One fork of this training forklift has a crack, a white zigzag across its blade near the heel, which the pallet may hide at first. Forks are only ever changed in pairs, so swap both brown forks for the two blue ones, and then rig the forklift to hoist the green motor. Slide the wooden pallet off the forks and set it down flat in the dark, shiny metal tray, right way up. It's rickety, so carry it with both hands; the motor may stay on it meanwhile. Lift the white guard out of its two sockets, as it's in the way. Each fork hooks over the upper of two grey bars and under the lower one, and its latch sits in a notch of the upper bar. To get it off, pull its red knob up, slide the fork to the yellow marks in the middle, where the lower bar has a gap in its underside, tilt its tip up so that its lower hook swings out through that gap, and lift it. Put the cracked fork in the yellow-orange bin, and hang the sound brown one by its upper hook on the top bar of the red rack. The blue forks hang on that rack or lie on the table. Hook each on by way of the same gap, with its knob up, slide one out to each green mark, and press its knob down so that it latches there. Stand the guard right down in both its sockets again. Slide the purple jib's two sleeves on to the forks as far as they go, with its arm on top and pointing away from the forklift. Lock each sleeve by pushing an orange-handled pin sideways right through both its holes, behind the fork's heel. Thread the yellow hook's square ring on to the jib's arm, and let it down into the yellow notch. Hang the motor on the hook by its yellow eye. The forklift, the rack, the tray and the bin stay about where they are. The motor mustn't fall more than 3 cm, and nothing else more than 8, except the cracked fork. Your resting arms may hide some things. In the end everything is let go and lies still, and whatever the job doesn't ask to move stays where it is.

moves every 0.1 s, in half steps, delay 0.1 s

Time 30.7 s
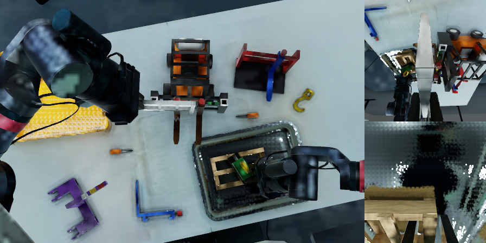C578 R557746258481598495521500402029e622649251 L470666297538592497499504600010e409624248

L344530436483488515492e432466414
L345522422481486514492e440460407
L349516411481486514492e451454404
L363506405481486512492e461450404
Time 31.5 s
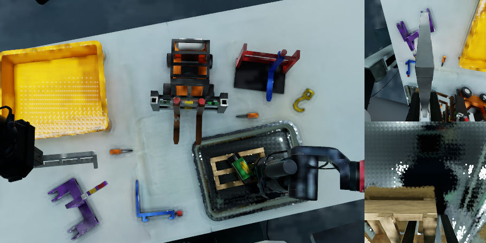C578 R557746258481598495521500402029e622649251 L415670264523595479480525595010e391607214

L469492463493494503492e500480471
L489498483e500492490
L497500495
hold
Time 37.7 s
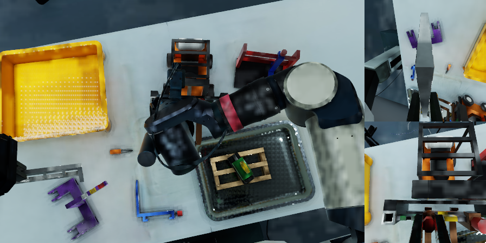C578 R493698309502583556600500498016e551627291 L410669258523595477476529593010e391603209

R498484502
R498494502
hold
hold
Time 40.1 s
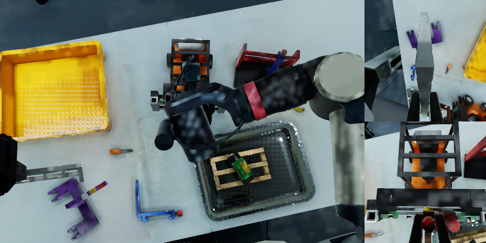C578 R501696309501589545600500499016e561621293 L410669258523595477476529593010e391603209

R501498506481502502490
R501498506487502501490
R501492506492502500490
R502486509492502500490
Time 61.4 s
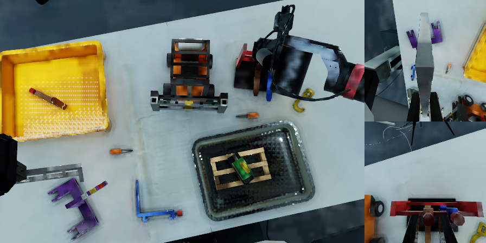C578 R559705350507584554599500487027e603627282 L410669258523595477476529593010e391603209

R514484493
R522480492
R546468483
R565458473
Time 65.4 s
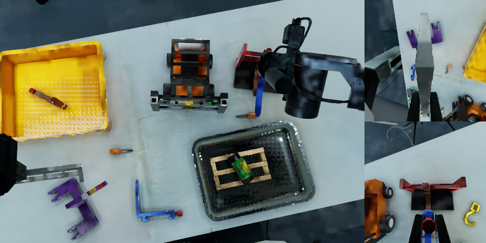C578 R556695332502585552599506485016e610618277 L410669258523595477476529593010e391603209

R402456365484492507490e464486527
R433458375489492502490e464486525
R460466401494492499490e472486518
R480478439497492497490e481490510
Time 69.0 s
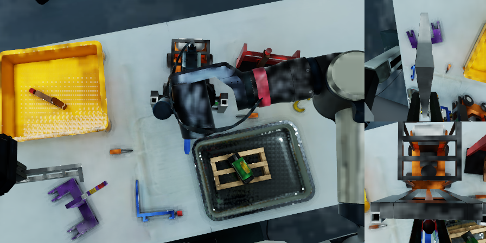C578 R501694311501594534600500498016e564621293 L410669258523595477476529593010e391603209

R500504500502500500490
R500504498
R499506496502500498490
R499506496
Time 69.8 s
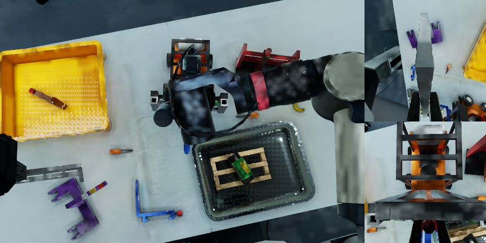C578 R501696311501593537600500498016e563622293 L410669258523595477476529593010e391603209

R501504496
R499504496502500498490
R499506496
R499504496
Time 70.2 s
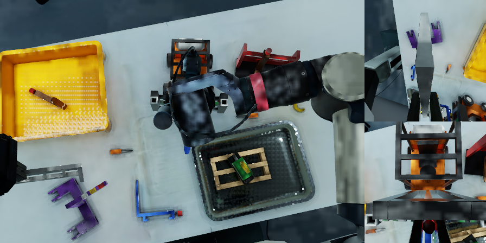C578 R501696311501592538600500497016e563622293 L410669258523595477476529593010e391603209

hold
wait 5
R500500498510500500490
R501500496518500500490
R499500494516498499490
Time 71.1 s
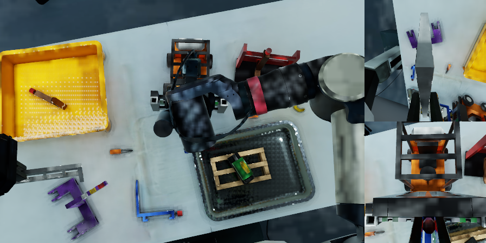C578 R501697310501590543600500497016e562623292 L410669258523595477476529593010e391603209

R499498496513498499490
R499498496511498498490
R499498496512500501490
R500498498512500501490
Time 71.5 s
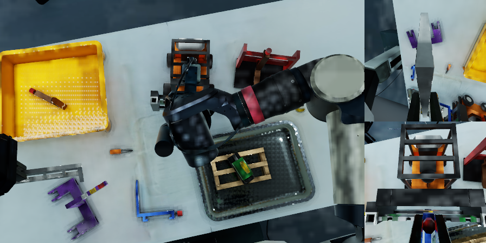C578 R501696309501585552600500497016e560623292 L410669258523595477476529593010e391603209

R498498498511498498490
R498498498511500498490
R498498498510500500490
R498498498506498501490
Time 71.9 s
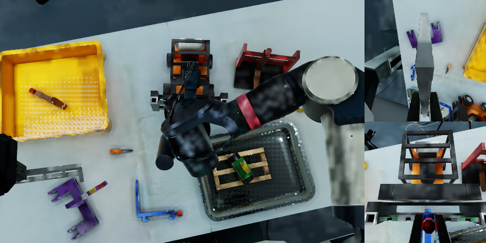C578 R501696309502581559600500497016e558624292 L410669258523595477476529593010e391603209

R498496498e492482500
R496498499e488480499
R494498499
R486498499
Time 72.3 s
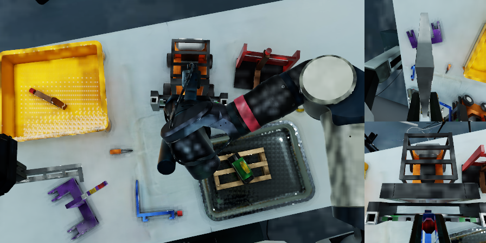C578 R501696309502580560600500498016e556622292 L410669258523595477476529593010e391603209

R478498499
R474498498
R473498500
R477498501
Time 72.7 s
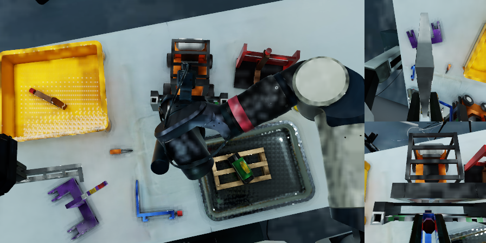C578 R498696309502580560600500498016e553622291 L410669258523595477476529593010e391603209

R476496499e477488495
R476496499e477488495
R475498501
R477500501
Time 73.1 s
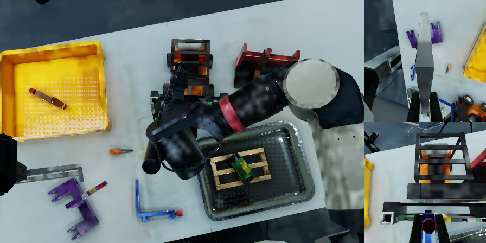C578 R494696309502580560600500498016e549622291 L410669258523595477476529593010e391603209

R476498499
R484496499
R485496501498500502490
R482498500
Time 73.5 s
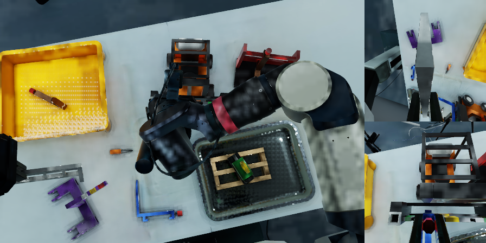C578 R491696309502580560600500498016e547622290 L410669258523595477476529593010e391603209

R484498501
R486498499
R484496501
R484496501
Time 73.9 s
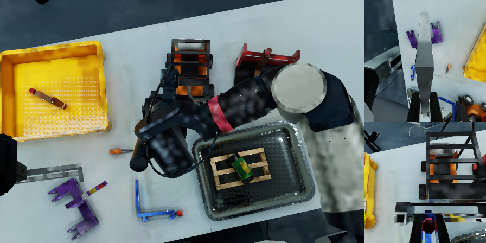C578 R488696309502580560600500497016e545622289 L410669258523595477476529593010e391603209

R488498499
R490498500
R490498500
R488498499
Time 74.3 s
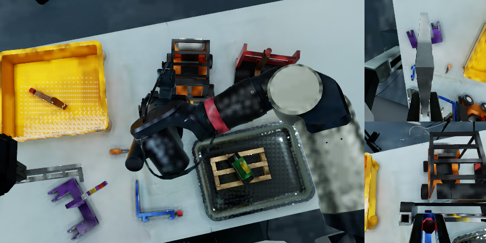C578 R486696309502580560600500497016e543623289 L410669258523595477476529593010e391603209

R488496499
R490496500
R492498500
R494498501
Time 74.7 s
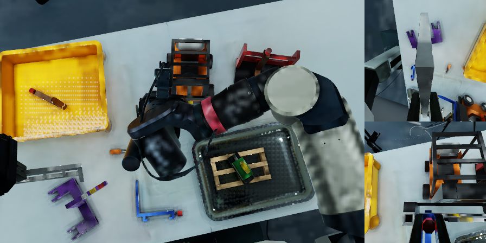C578 R485696309502580560600500497016e542623288 L410669258523595477476529593010e391603209

R496498499
R496498499
R496498499
R496500499
R496502501
R496502499
R498504500
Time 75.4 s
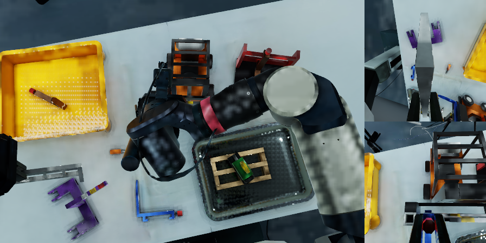C578 R485696309501580560600500498016e542623288 L410669258523595477476529593010e391603209

R498506500
R498506500
R498504500
R498504500
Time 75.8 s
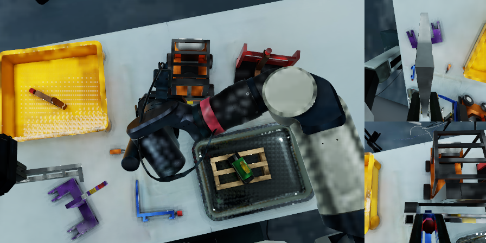C578 R485697309501580560600500498016e542623288 L410669258523595477476529593010e391603209

R498506500
R498506500
R498506500
R498506500
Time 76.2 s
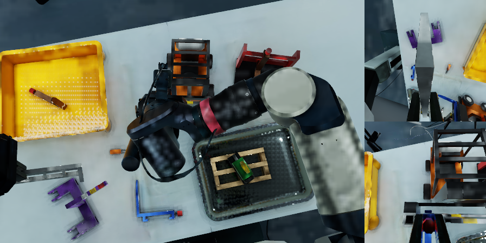C578 R484698309501580560600500498016e541624288 L410669258523595477476529593010e391603209

R500504500
R500504500
R500504500
R500504500
R500504500
R500504500
R500504500
R500504500
R500504500498500500514
R500504500498500500513
R500504500498500500509
hold
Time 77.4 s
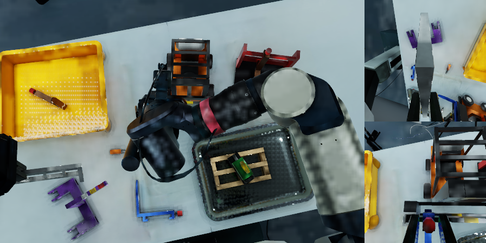C578 R484698309501581559600500498027e541624288 L410669258523595477476529593010e391603209

hold
hold
R499466477
R500432451
R497422438
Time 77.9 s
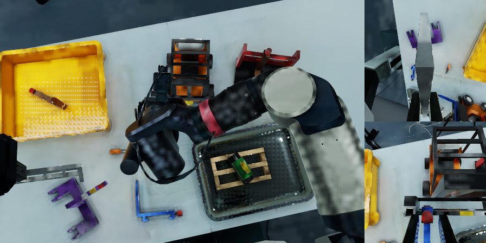C578 R485692303502581558600499498027e540621288 L410669258523595477476529593010e391603209

R502430433
R503432427
R502434425e473446484
R499462457e480458488
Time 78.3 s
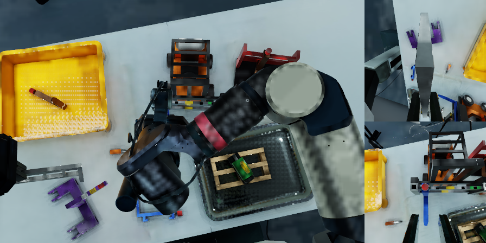C578 R486680290502581558600499497027e538615287 L410669258523595477476529593010e391603209

R496484491
hold
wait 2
R498502502500498500500e502502500
R491516502496494501500e507512504
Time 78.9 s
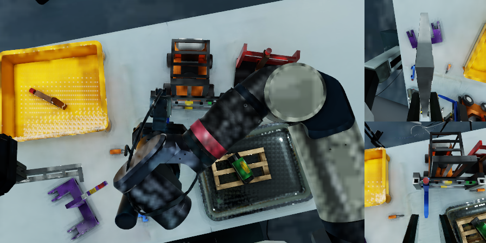C578 R485677287501581559600500498027e536611286 L410669258523595477476529593010e391603209

R485534503491488504500e514526509
R481550504489482506500e524540513
R479562504488476508500e530552514
R475572501488472508500e536564512
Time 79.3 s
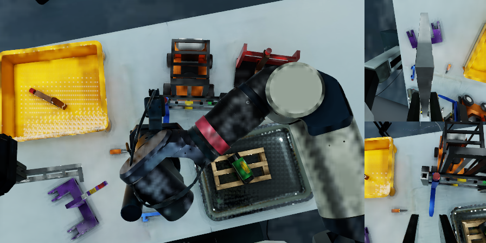C578 R481685287491584553599504511027e539617287 L410669258523595477476529593010e391603209

R476580497488466510500e543572509
R477586491487462512500e552578505
R484590488492458510500e558584498
R490590479497456512500e561588491
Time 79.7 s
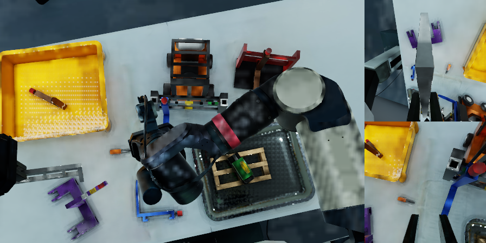C578 R474701285470586541591513538027e548632289 L410669258523595477476529593010e391603209

R496590471501452513500e567590482
R502588460503450513500e571588472
R513582450507450514500e573582464
R522578437512450513500e575576457
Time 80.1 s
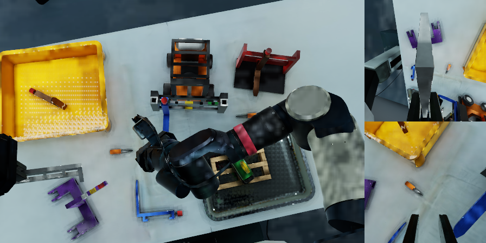C578 R472718278448581527568520571027e562650284 L410669258523595477476529593010e391603209

R528572426514450513500e572570448
R534564415516452514500e571562444
R540554410516454514500e568554441
R541546404516456512500e564544440
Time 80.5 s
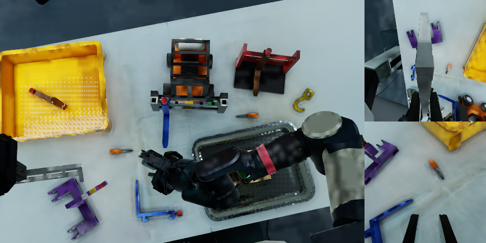C578 R476731261431571513533515593027e576664274 L410669258523595477476529593010e391603209

R543538405516460512500e557536443
R540528406514464511500e551526445
R540522419512470509500e543520452
R533516431510476508500e535514460
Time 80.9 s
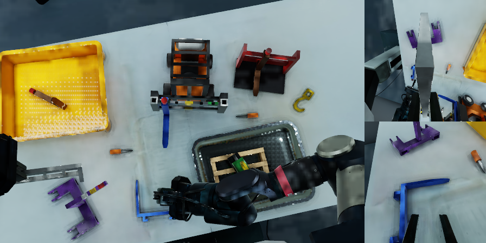C578 R483737241423563499502505600027e587671263 L410669258523595477476529593010e391603209

R525512450507482506500e525508471
R516508471503490503500e516504483
R510504492e508500493
R506502499
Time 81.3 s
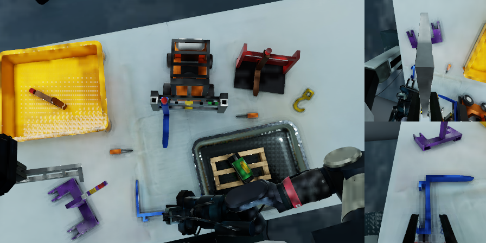C578 R487739232420560492491500600027e591673257 L410669258523595477476529593010e391603209

R504502501
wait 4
R490512500e488506499
R462534496e457522493
R436544493498498500500e433530488
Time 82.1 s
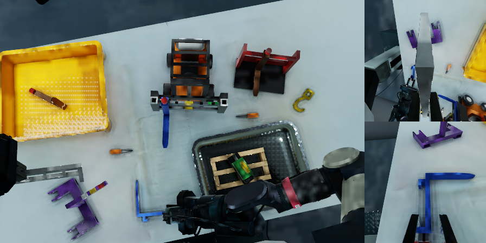C578 R486741232421561493491500600027e589674257 L410669258523595477476529593010e391603209

R446534493e443524488
R475516501e475510495
R496506501
R502504502
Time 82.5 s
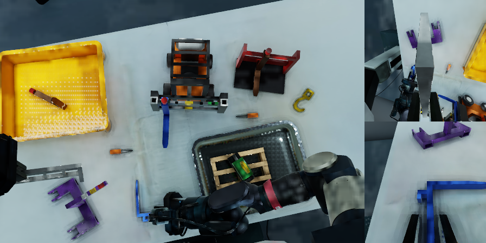C578 R477746230421560491490501600027e581678255 L410669258523595477476529593010e391603209

R502502502
hold
R502502502
R502502502
R502502502
R500502502
R500502502500500500473
R502502502500500500473
R502504502500500500487
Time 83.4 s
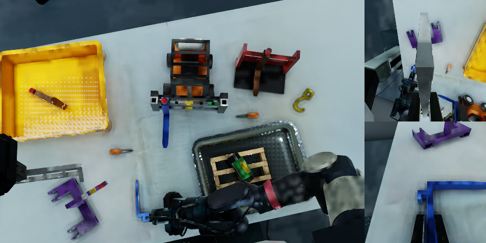C578 R477746230421560491490501599011e581678255 L410669258523595477476529593010e391603209

R502504502500500500492
R502504502500500498492
R502504502500500498492
R502478502
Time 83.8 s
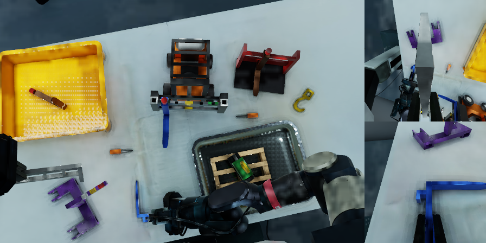C578 R477746230421560491489501599009e581677256 L410669258523595477476529593010e391603209

R502454502
R487432503
R476426505
R466414507
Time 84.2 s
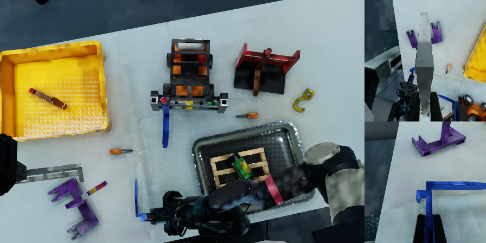C578 R477737232422561492491502600009e580674261 L410669258523595477476529593010e391603209

R461406508
R457402509
R455400509
R455400509
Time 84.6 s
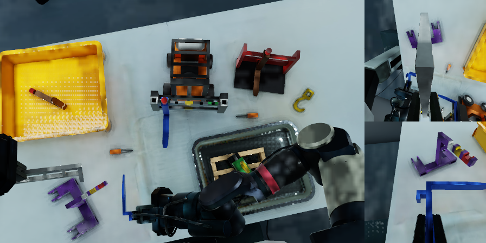C578 R470719234422562492491502600009e574667271 L410669258523595477476529593010e391603209

R457400509
R473436502
R488476497
R497496495
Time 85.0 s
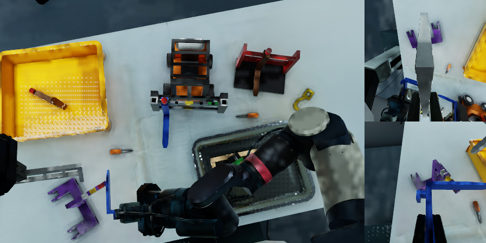C578 R464705236421561492490501600009e566661277 L410669258523595477476529593010e391603209

R497496495
R497496495
R497496495
R497496495
R497496495
R498496498
hold
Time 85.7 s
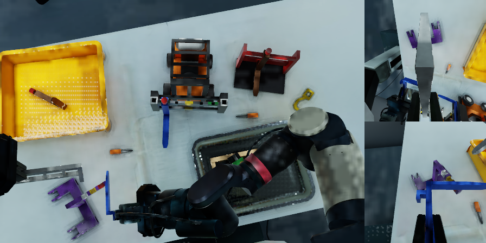C578 R463704236421561491490501599009e566661277 L410669258523595477476529593010e391603209

hold
R500500500498502500492e502502498
R501502504494506499492e504500499
R506506511487512495492e506500499
R508512518481516492492e512498503
R513516527475522491492e514496503
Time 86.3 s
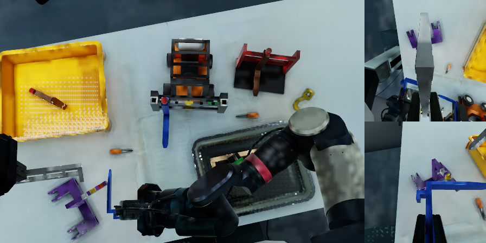C578 R464705237422562491496509600009e567661277 L410669258523595477476529593010e391603209

R516516532470528489492e518496502
R517518536466534487492e518496502
R519520537462538486492e518496502
R524522540460542485492e522494503
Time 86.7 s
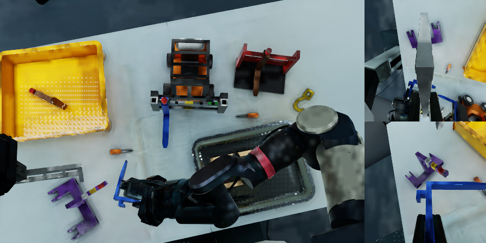C578 R467708242426567492519532593009e570660278 L410669258523595477476529593010e391603209

R528522543456544485492e526494502
R527520545454548484492e526494502
R529518547452552484492e526492502
R532518544450554483492e526492502
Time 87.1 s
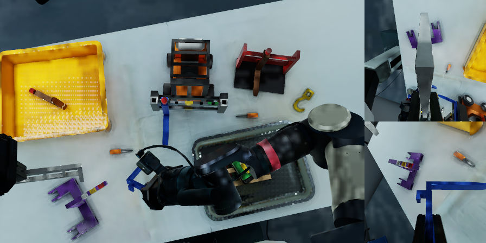C578 R473712251432573493553556564009e575659278 L410669258523595477476529593010e391603209

R534516544450558483492e529492500
R534514544450558485492e529490500
R536512544450560485492e531488500
R536510542452560486492e529488500
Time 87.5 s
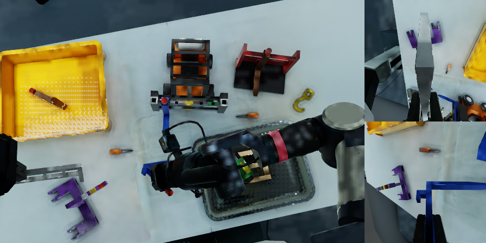C578 R479715259437578491577563511009e581657279 L410669258523595477476529593010e391603209

R534508540452558486492e529488500
R532506540453558488492e527488498
R531502537455558488492e527488498
R532500533457556489492e525488497
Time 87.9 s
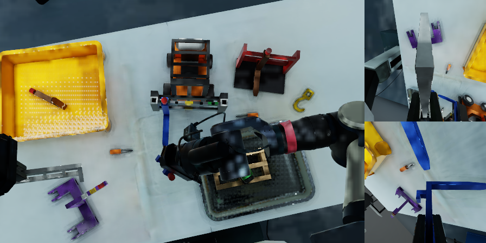C578 R486716266441580489575549455009e586654279 L410669258523595477476529593010e391603209

R530498533459552489492e525488497
R526498530463548492492e523490497
R524496530467546493492e521490496
R523496525469542493492e519490498
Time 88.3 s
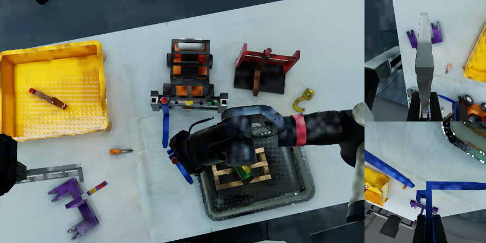C578 R491716272442581487553525419009e591652278 L410669258523595477476529593010e391603209

R520496523473536494492e515492499
R517496518478530495492e513494499
R513498515482524496492e511494498
R510498512486516497492e506496499
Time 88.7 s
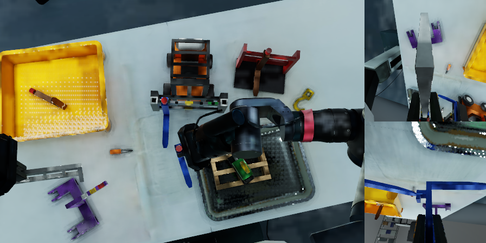C578 R495715275442580486531506405009e594650278 L410669258523595477476529593010e391603209

R506498509493510496492e504498499
R505500505e502500498
hold
hold
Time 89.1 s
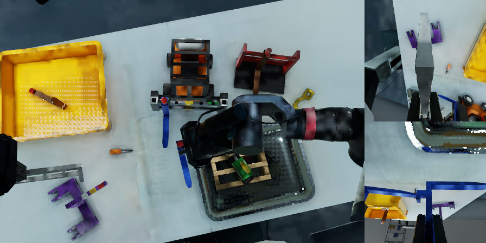C578 R496714277442581486525500403009e594650278 L410669258523595477476529593010e391603209

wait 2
R500524502e497512493
R497574503500500502492e487534483
R498612498e479550475
R506598493e482542478
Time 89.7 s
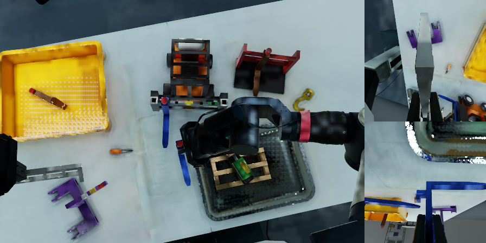C578 R495724278442580486525502403009e593654276 L410669258523595477476529593010e391603209

R504544493e492520488
R498510498
hold
hold
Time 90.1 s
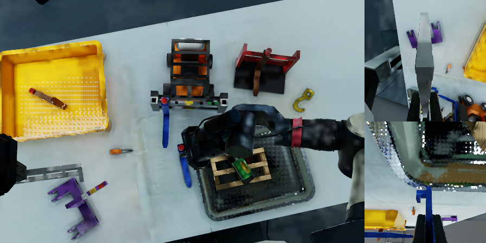C578 R496733277442580485525500403009e591659274 L410669258523595477476529593010e391603209

hold
R498502500
hold
R500504498
R500506498
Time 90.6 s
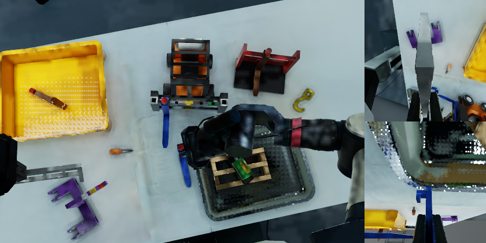C578 R496733277442580486525501403009e591659273 L410669258523595477476529593010e391603209

R500506498
R502508498
R502508498
R504506499
